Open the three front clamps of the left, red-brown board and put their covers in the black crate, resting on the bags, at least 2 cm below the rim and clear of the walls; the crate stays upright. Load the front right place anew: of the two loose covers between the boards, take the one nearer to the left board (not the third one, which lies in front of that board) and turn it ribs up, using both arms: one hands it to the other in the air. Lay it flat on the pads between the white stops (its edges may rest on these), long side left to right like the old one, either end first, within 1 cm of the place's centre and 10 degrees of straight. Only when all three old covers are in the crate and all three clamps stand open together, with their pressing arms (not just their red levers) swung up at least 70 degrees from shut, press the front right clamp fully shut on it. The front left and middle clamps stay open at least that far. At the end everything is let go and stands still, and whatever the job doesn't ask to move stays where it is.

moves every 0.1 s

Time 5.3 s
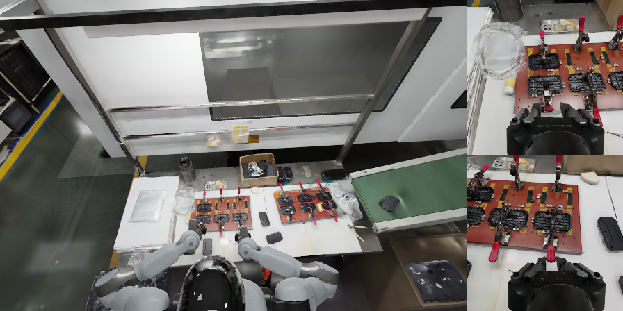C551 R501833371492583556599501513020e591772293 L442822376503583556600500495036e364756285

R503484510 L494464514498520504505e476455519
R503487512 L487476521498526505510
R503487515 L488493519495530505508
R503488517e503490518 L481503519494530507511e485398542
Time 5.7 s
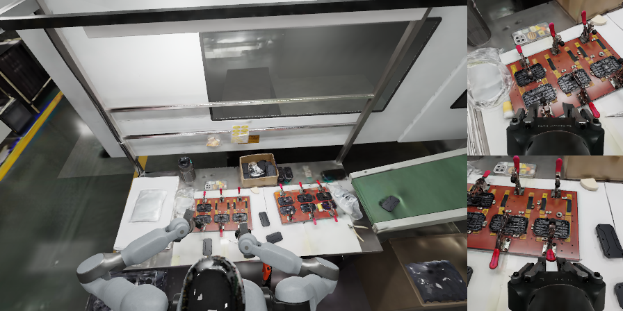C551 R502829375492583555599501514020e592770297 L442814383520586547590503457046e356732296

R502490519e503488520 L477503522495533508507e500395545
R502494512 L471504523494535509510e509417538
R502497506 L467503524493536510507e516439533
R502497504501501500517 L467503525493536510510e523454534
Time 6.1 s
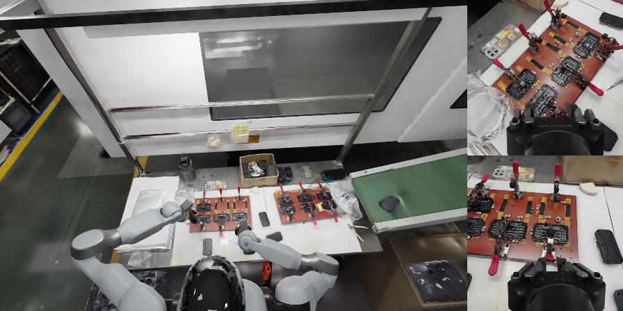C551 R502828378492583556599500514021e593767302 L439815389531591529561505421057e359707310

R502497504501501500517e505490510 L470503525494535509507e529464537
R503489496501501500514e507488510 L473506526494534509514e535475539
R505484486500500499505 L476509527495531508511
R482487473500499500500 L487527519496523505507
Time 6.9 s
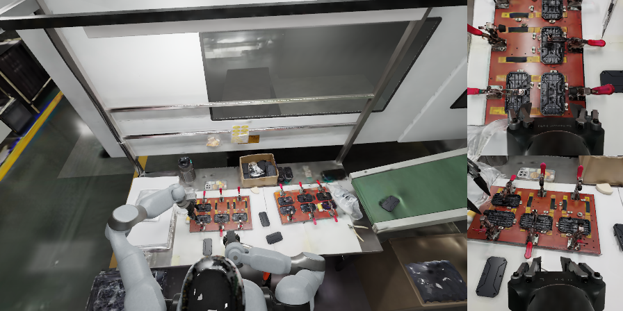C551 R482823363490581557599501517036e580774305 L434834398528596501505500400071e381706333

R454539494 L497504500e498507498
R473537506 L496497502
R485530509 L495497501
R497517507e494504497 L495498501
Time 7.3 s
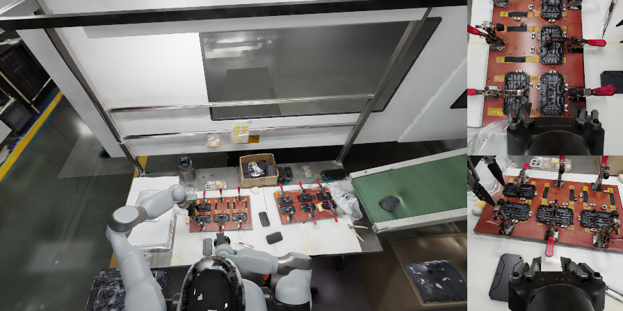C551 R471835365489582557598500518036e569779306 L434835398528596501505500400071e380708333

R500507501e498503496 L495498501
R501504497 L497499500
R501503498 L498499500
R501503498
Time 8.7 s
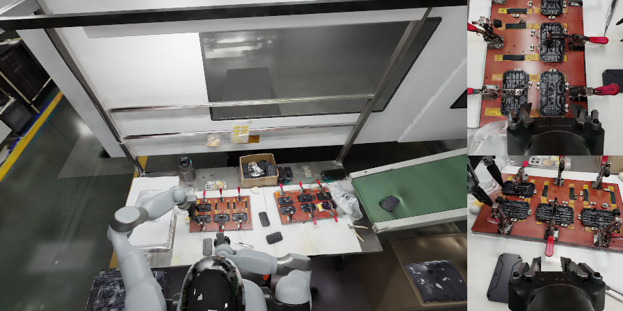C551 R471836365490582556598500517036e568779306 L435839398528596501505500400071e381710333

L505523497
L503518501
L504517501
L503509502500500500469
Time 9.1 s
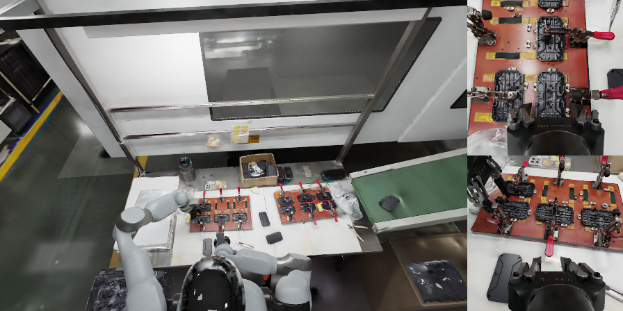C551 R471836365490582556598500517036e569779306 L436846397528596501505500400067e384715335

L501503501500500500468
L500500502500500500477
L500500501500500500485
L501500501500500500485
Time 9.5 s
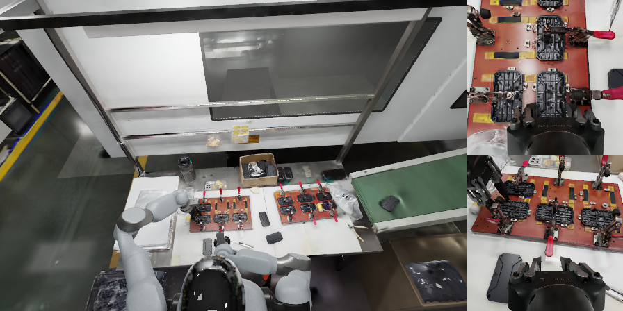C551 R471836365490582556598500517036e569779306 L436846397528596501505499400055e384715335

L501500501500500500485
Le498504498
Le497504498
hold
hold
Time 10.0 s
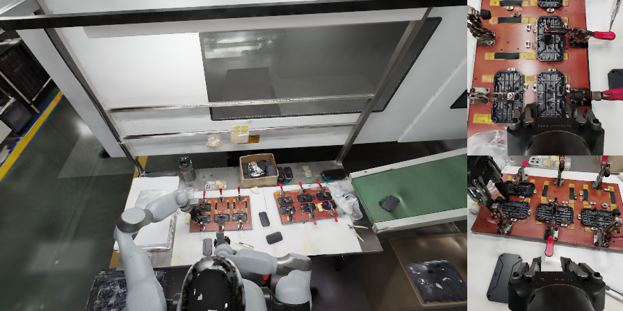C551 R471836365490582556598500517036e568779306 L437846397528596501505499400055e384716334

hold
R499506504 L498491501
R497512509 L496482502
R497516512 L492470509
R496516512 L491466513
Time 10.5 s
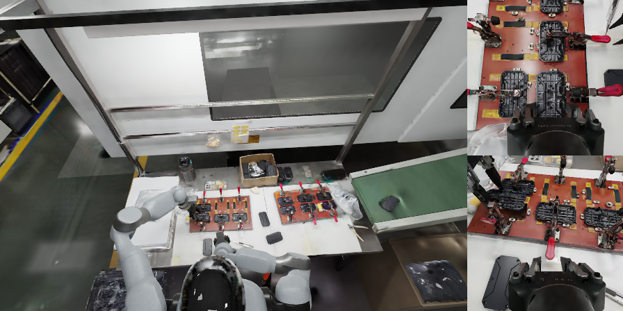C551 R470841368490582556598500517036e567779307 L435838399528596500505499400055e381711333

R497515511 L486451512
R498513510 L481440508
R498507506500499500473 L470450490501497500490e462479470
R499502502500499500473 L463468469501495500490e452488458
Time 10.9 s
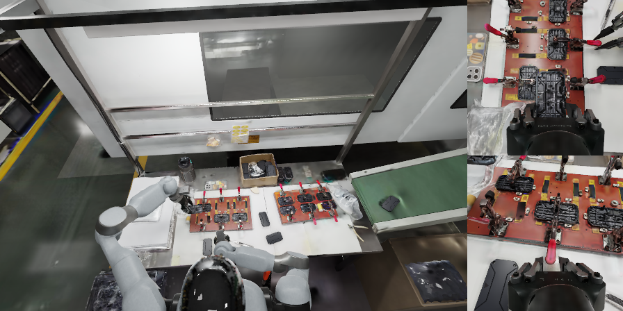C551 R470845371490582556598500518024e566779307 L424818399527596503509501400055e372702325

R499499500500499500480e499502496 L459490449499494500490
R500499500500500500489e499502496 L463499447499494500490
R500499500500500500489 L460506443499494499490
R500499500501500500489 L458507444499493499490e463508438
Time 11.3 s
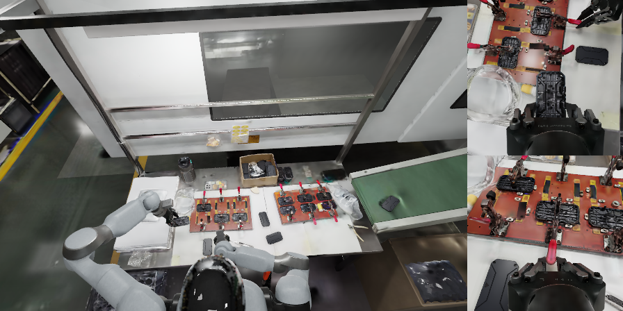C551 R470845371489582556598500518020e566780307 L408818381527596505518500402055e356700306

R500494498 L459505446500493500490e468510435
R500488495 L462505446500493500490
R500484495 L461505446499492499490
R500483495 L459505448499492499490
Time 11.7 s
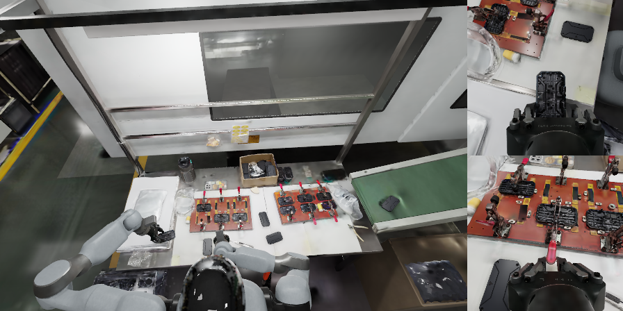C551 R470841370490582557598500518020e567780307 L387820357526596508531500405055e345704275

R500483497 L458505448500493500490
R499483499 L459505448500492500490
R499483502 L460505448500492499490
R499482504 L458505449500492499490
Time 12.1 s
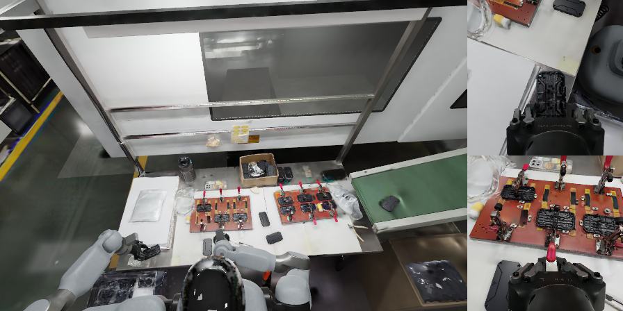C551 R470835369490582556598500518020e567779307 L370823335525596511542500409055e344707248

R499482508 L457505450500492500490e509493448
R499482510 L456505450500492500490e511486455
R498483513 L453505449499492501490
R498484516e500490518 L451506448499491501490
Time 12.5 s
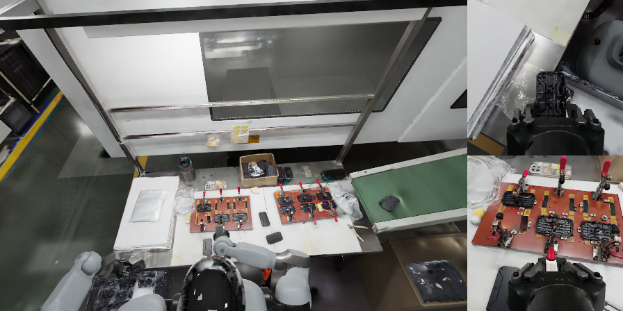C551 R471831372490583555598500518020e567778310 L352825315524596515552500414055e349705230

R498486518e500487520 L453509449500491501490
R498487520 L452514447499491501490
R498492512 L456526450499493500490e502488496
R498495507 L458536454499494500490e496490510
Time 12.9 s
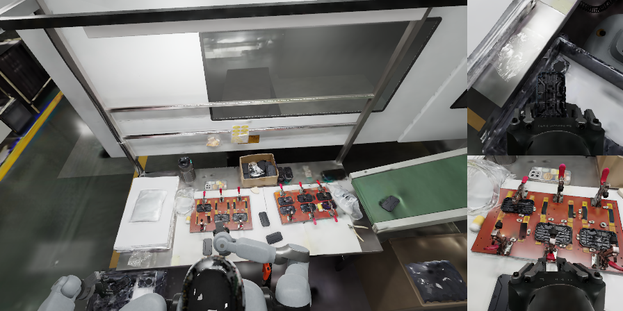C551 R470828376490583555598500519020e567774315 L336833296523596518561501420055e352702223

R498495506e502491511 L466550460498497501490
R498495506e502489513 L474559470
R499495506 L483551480
R499495506 L485541483e486505551
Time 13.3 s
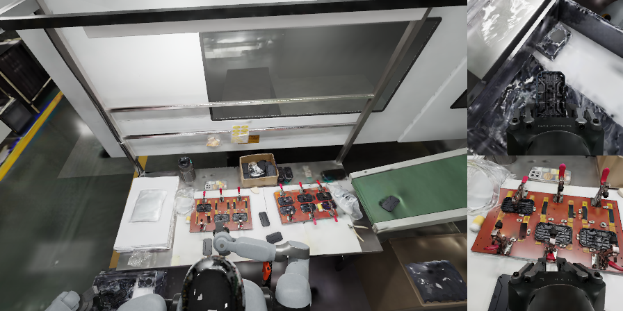C551 R470828376490583555598500518020e567772318 L328853287523596519562501422055e347705237

R499495506 L490531489e488502552
R499495506 L494526490
R499495506e501493508 L497515491
R499495506e501493508 L497504494
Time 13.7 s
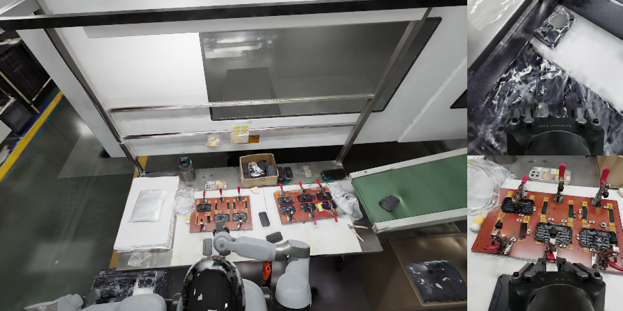C551 R470828376490583555598500518020e568771319 L326862285522596518562500422056e344706253

R499495506 L499500497
R499495506
R499495506
R499495506
R499495506
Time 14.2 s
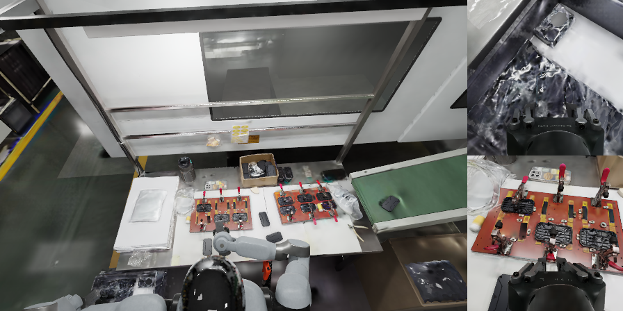C551 R470828376490583555598500519020e568771319 L326862284522596517562500422056e344706253

R499495506
R499495506
R499495506
R499495506501501501515 L501500501500499500514
R499495506501501501515 L501500501500499500513
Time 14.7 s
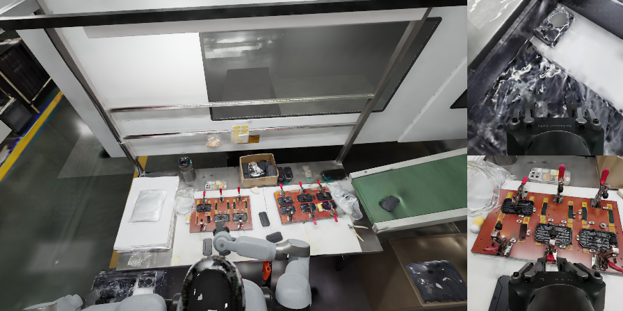C551 R470827377490582556598500518025e568771319 L326862285522596517562500422061e344706253

R499496505501500501512 L500500500500500500511
hold
hold
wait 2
R500496499 L501488501
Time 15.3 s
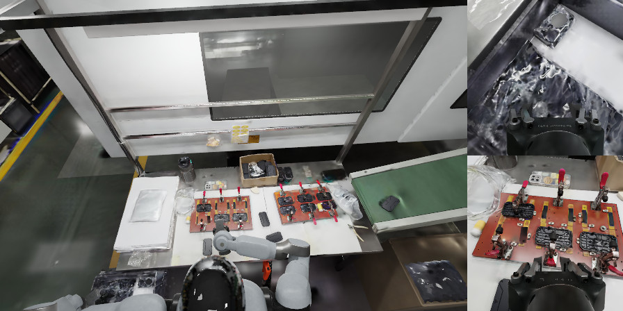C551 R470827378489582556598500518033e568770320 L326861284522596517562500421067e344705250

R500491499 L503475503
R499481500 L507453512
R499473501 L512438516
R506468504499500500500e506484515 L519435523e516475460
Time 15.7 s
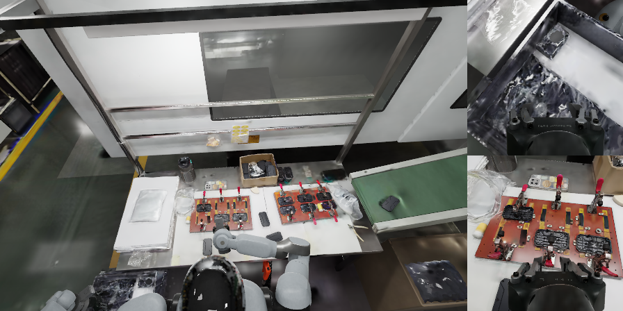C551 R471820377490583555598500518033e569768322 L327842286521596516563500422067e350701228

R513467506497500500500e515470524 L527437528501503499500e513474475
R528477512495500499507 L541452537501506499500
R536489513493499498507 L548467543501507500500
R540497514492500498510e533470506 L558482546501508499500
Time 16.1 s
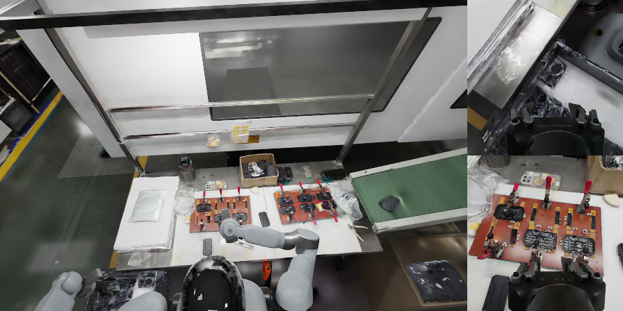C551 R480813379491587548598500519038e576759327 L339825299522596516559500419067e353696223

R539497514492500499507e532466507 L558491548501509499500
R542499515492500498508 L558496547500509499500e487502535
R542500514492500498506 L557495549501509500500e486503540
R540500515492501498508e523470501 L557496545500508500500
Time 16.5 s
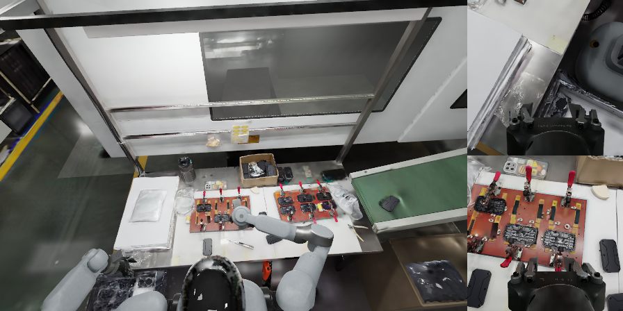C551 R497814384492594534598501521048e589747328 L364823321524596513549500413067e347698238

R540500515492501498506e521467503 L557495545500508499500
R542500515492500497508 L556495546501508499500
R542501513492500497506 L555495547501508499500
R541501513492500498508 L554495546500508500500
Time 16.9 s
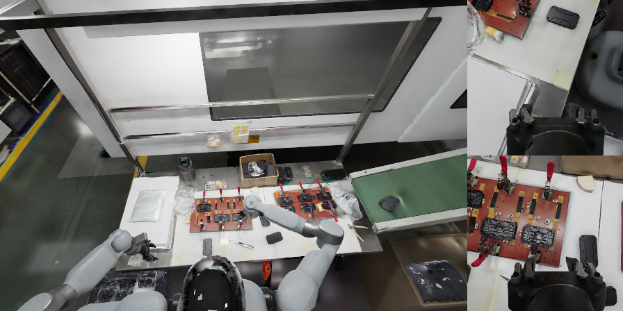C551 R512814388494597522598501522057e595734329 L386822340526596510539499408067e344705258

R541500514491501498506e513429515 L553494547500508500500
R545499516492501497508e503403522 L552494547501508500500
R549498518493501495506 L552495548501507500500
R551501517493500495508 L552496548500507500500e516526558
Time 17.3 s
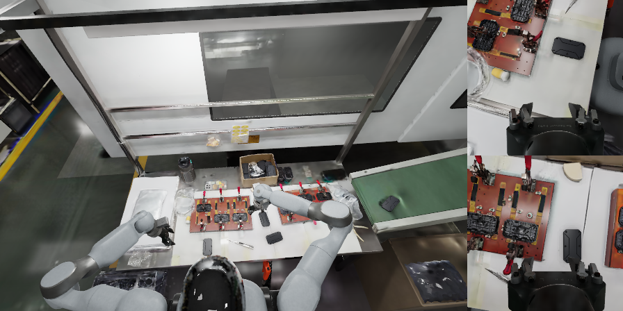C551 R526815392494600508598504522065e594702336 L408820360526596507528500404067e347712283

R548503516492499495506e437401526 L551496548500507500500e521527556
R545513515494500494506e439438524 L551497547500506499500
R541521516497500494500e453477519 L550496547501506500500
R523528507498501497500 L549495549501506500500
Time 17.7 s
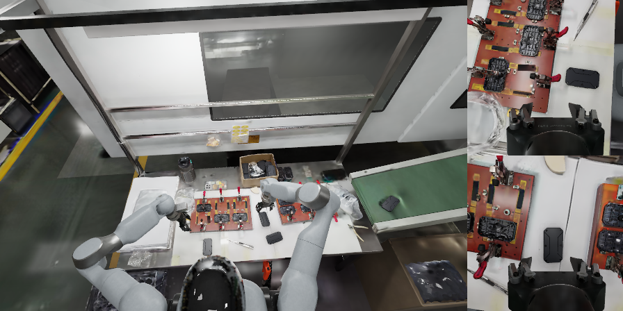C551 R539822397498600500598502522071e575681344 L430818378527596504518499402067e358721306

R509529503 L549496549500507500500
R500523500 L548498549500506500500
R499516499 L548500548500506500500
R499507501e489500505 L539523534500504501500
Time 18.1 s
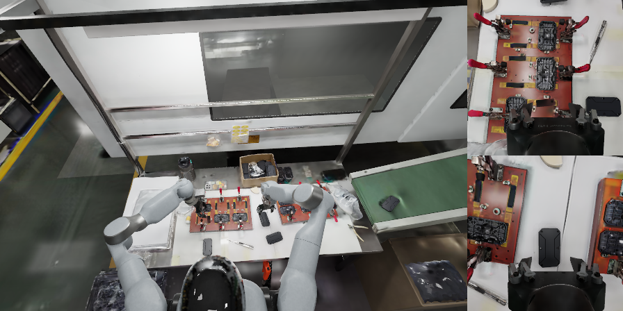C551 R540830397499600499598501521072e572686347 L452818397529596502507500400067e376724327

R499503500e487495504 L531544521501502501500
L516550504
L508539498
L501518500
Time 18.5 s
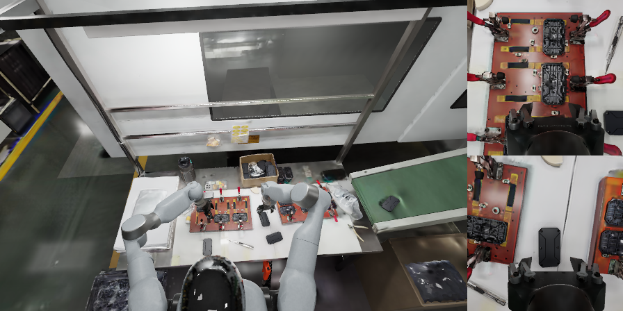C551 R540830397499600499598501522072e570685347 L459833400528596502506500400067e386731332

L500507499
hold
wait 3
R500512500 L502507499
R501523500500499500500 L504514497
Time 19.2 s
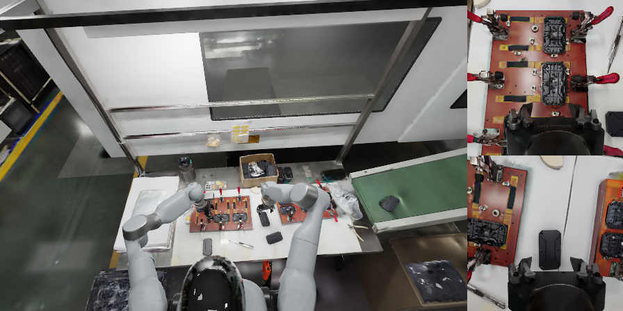C551 R540832398499600500598501522072e569687348 L459836400528596502506500400067e387733332

R501532497 L506520495
R501534497 L506521496
R501530498 L504518497
R500525498 L502515497
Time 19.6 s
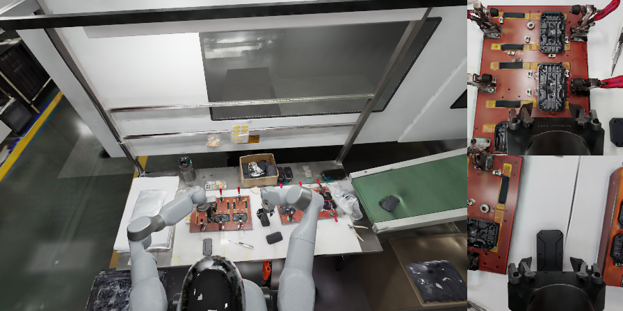C551 R541843397499600500597501522072e567695350 L462842399528596502506500400067e390736332

R500521500 L501513499
R499520499 L502512499
R499513499500499500468 L501508499499499500473
R498505499500499500468 L500504499499499500472
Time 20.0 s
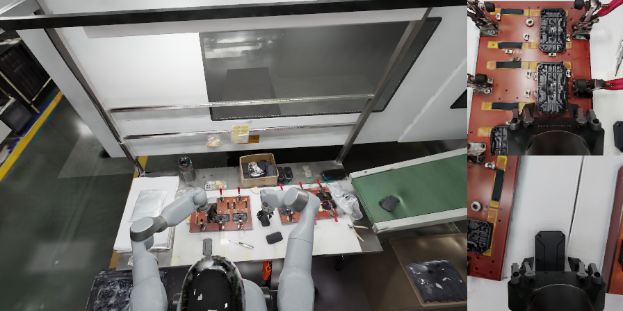C551 R541850397500600500597501523060e566701351 L463846399528596502506500400058e392738332

R499501500500500500476 L499501499500499500480
R499501499500500500484 L499501499500500500485
R499501499500500500483 L499501499500500500485
R499501499500500500483 L499501499500500500485
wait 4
R499487499 L498491500
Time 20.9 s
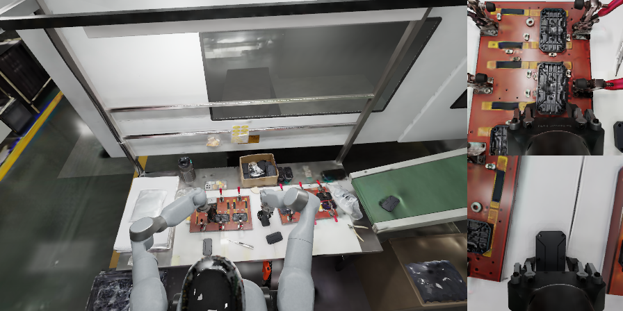C551 R540850397500600500597500523057e566699351 L462846399528596502507500400056e391738332

R499473499 L496482501
R497452495504492504490 L494470510
R494440489507485509490 L493462516
R490446477509478514490 L488448515
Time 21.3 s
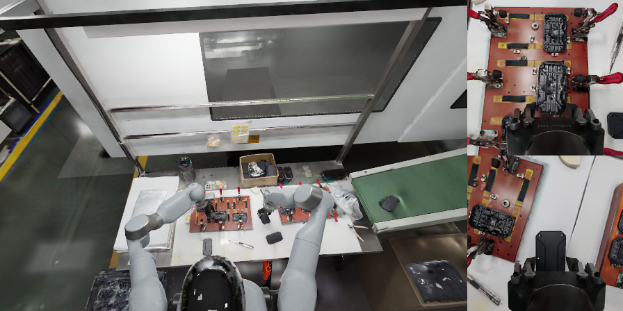C551 R538831394490599506592506539057e575685345 L458835401527596501507499400056e387732332

R487457473512473516490 L484437511
R488464467511472517490 L474446493501498499490
R487465470511472517490 L466461474501497499490
R489466474512473516490 L458485455500496500490
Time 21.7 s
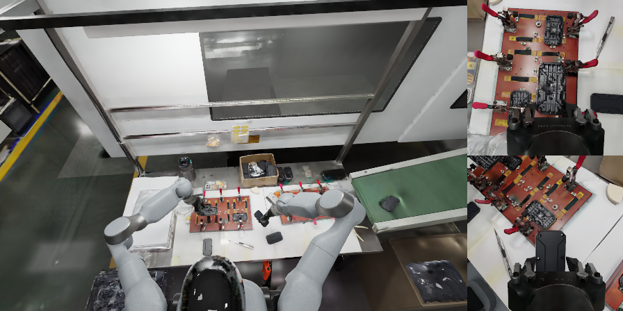C551 R532816383462592513564516576057e592675331 L444818396527596503512500401056e372723323

R489466474512473517490 L462495451501496500490
R490466474512473517490e535503465 L461502448500496499490
R491466475513473516490e532508467 L461502448500496499490
R488465477513474517490 L459501450500495499490
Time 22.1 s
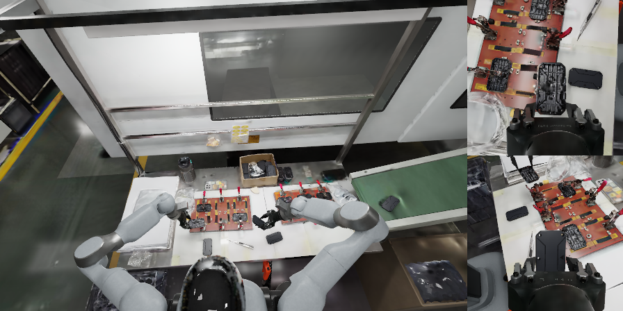C551 R526803371436577506523511597057e605676319 L425819375527596505521500402056e355720302

R488464477513473517490 L460501449500495499490
R493473483510480512490 L459502450500496499490
R496480491507486508490 L459501451500496499490
R498489497504493504490e507507494 L458502450500495500490
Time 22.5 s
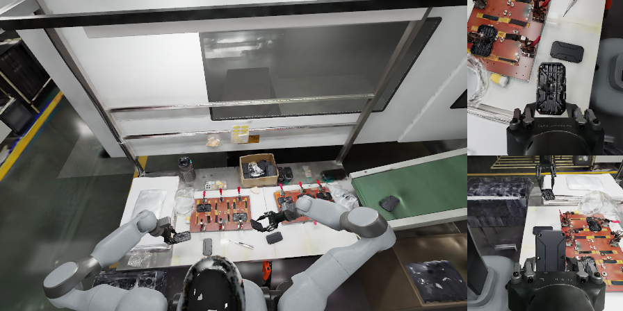C551 R522792364424565495494501600057e609678314 L406820355526596508529500404056e345713277

R501497502e506506495 L458503450500494500490
L459504450500495499490
L457504450500495500490
L456504450500494500490
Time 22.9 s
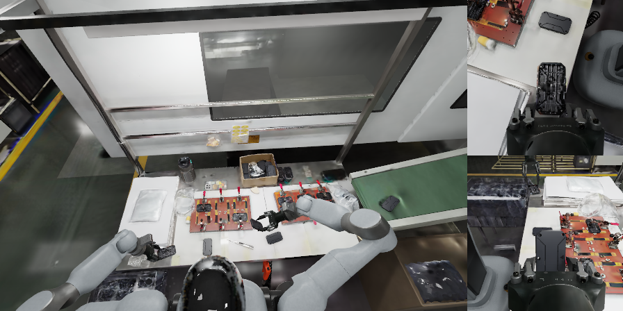C551 R523792364424564495494500600057e610679313 L387822334525596510537500407056e344702254

L457503451500494499490
L456504451500494500490e510463464
L454505452500494500490e511462472
L452504452500494500490
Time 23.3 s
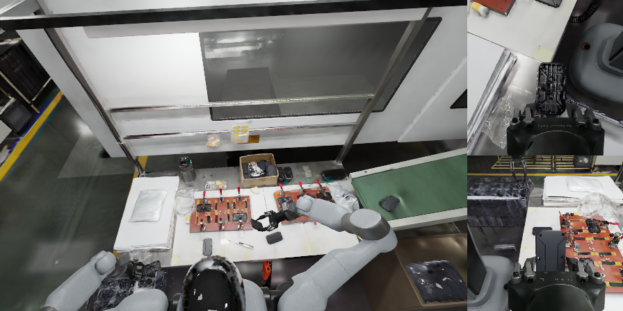C551 R523792364424565495494500600057e610679313 L370823313525596513544500410056e348689239

L451504453500493500490
L451505451499493500490
L450505452500493501490
L449505451500493501490e508480497
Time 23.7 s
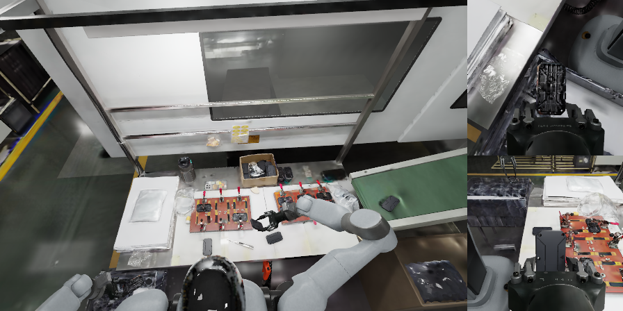C551 R523792364424565495494500600057e610679313 L351825293524596515553500415056e352680231

L450505450499493500490e505483503
L449509450499494501490
L448513450500494501490
L453524454499494501490
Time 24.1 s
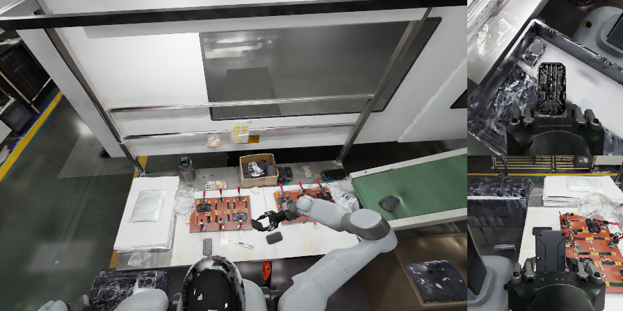C551 R523792364424565495494500600057e610679313 L332830273523596517560499420056e352679234

L454534458499495501490
L466548470e480538539
L471557475e480549551
L482552483
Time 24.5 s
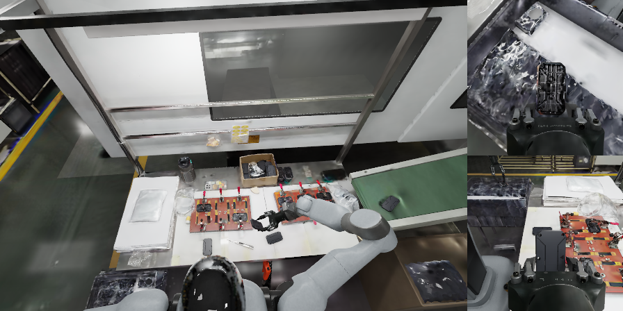C551 R523792364424565495494500600057e610679313 L322850262523596518562500422056e345694249

L485540485
L489530491
L495525496
L497513499
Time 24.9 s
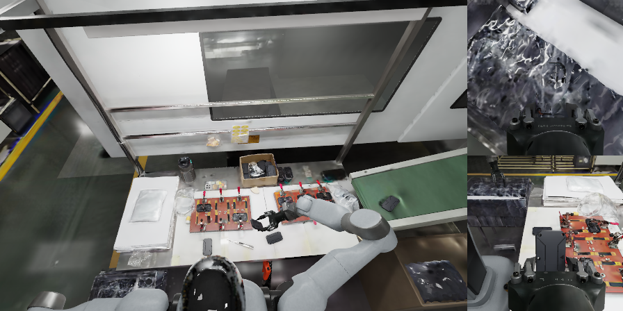C551 R523792364424565495494500600057e610679313 L319862259522596517562499422056e343707262

L499504499
hold
L500500502
L501500503
L501500503
L501500502
L501500502
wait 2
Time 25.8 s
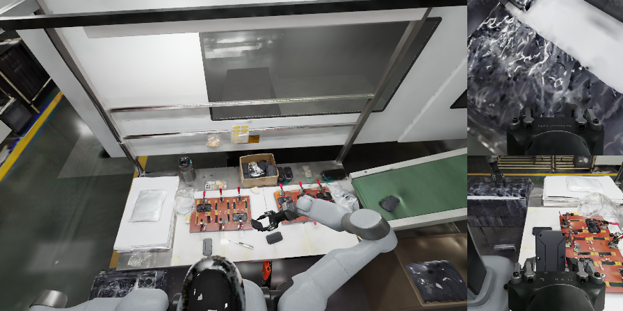C551 R523792364424565495494500600057e610679313 L318862258522596517562500422056e343708262

hold
hold
L500500500500500500514
L500500500500500500513
L500500500500500500511
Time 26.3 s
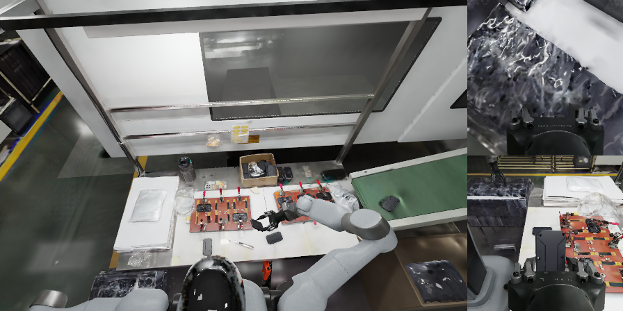C551 R523792364424565495494500600057e610679313 L318862258522596517562500422066e343708262

hold
hold
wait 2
L502487502
L503475504
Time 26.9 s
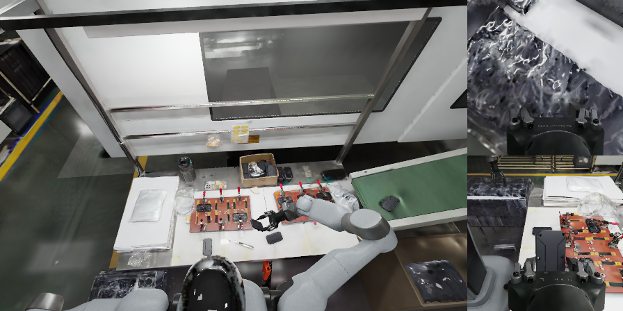C551 R523792364424565495494500600057e610679313 L319859258522596516561499421067e344703258

L505454509
L511440513
L519436523
L529440530502501499500
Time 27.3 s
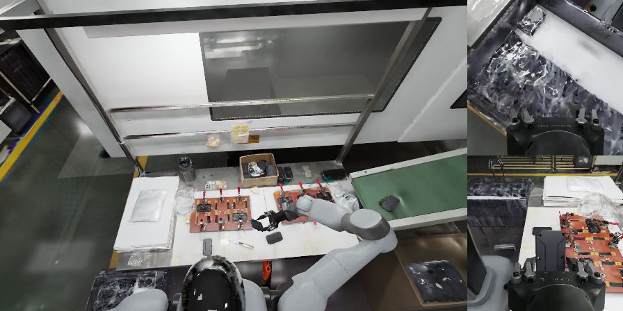C551 R523792364424565495494500600057e610679313 L322835263521596516562499422067e350683237

L544456540502504498500e517461483
L552470543501505499500e512470496
L561486547501507498500
L561494546501507498500
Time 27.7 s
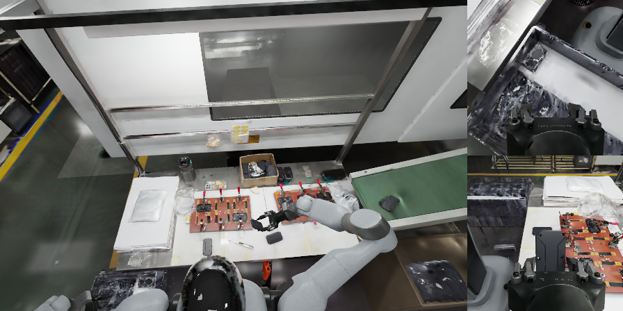C551 R523792364424565495494500600057e610679313 L341824280522596516557500418067e354673233

L561497546501507498500
L561497546500507498500
L560497546500507498500e491508517
L560497547501507498500e489512521
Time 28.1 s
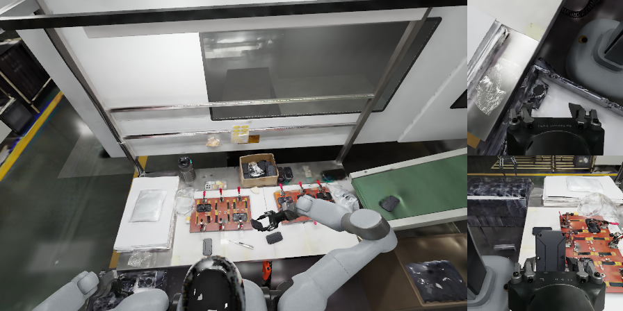C551 R523792364424565495494500600057e610679313 L363823300525596514549500413067e352677237

L559498545501507499500
L559497545500506498500
L559496545500507498500
L557496547501507499500
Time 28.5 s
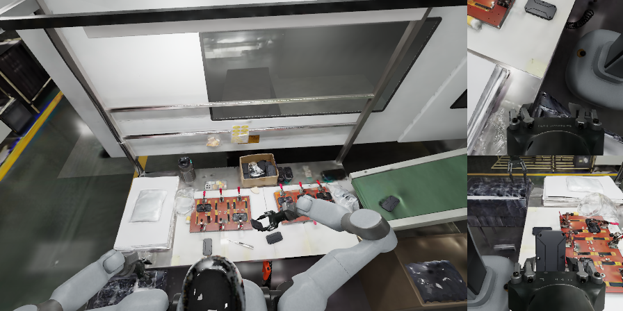C551 R523792364424565495494500600057e610679313 L383822316527596511542498409067e347686245

L557496547501506499500
L556496547501506499500
L555496547501507499500
L554496547501506499500
